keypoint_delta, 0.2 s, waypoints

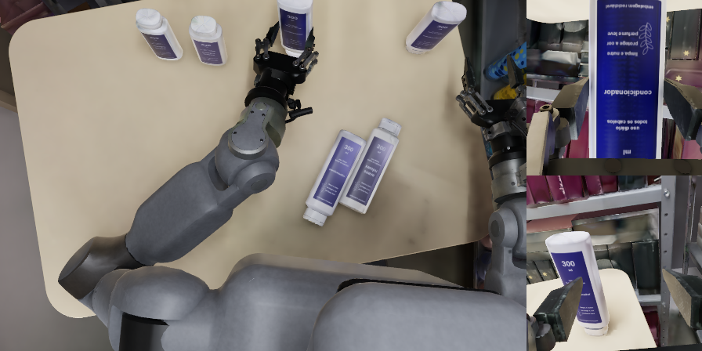R 393 866 263, -7 23 97, 100 4 6, 73. L 61 894 331, 29 44 85, -96 12 26, 58. Camera 1045, 0 100 7, 100 0 0

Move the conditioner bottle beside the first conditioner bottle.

R500500500495500500504500500 L561509516515482498438496525
